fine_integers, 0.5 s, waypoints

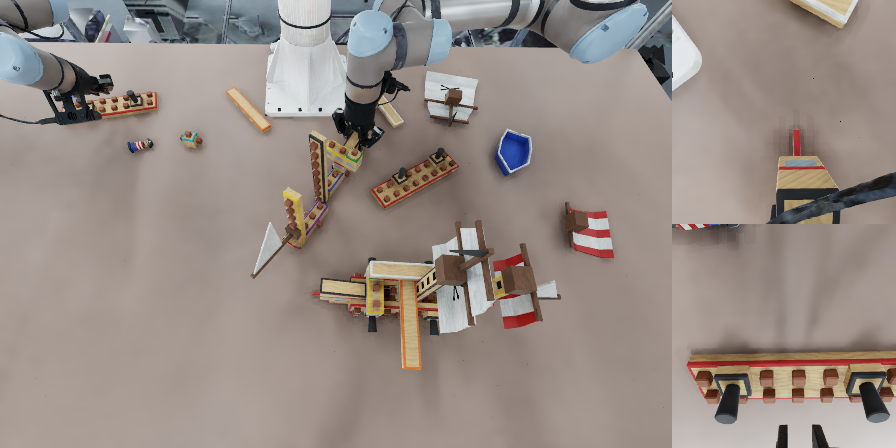R 107 -553 85, -62 -13 -78, 20 -98 0, 22. L 277 118 53, 1 1 -100, 59 81 1, 32. Camera 803 7 704, -42 7 -91, 6 100 5
10733,-55288,8514,28850,2897,-10222,2189,27677,11831,5311,9652,29812,175,3208

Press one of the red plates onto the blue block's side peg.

7900,-55983,3540,28812,2855,-10252,2251,27676,11837,5309,9661,29800,158,20
